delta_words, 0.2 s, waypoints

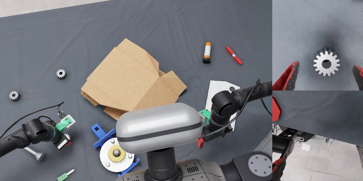R 278 1131 246, 2 96 -29, 90 11 41, 98. L -290 1230 289, 19 97 17, 66 0 -75, 67. Camera 1287, 0 93 37, 100 0 0

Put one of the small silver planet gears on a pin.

L right 1 down 17 near 2 cw 1 close 1
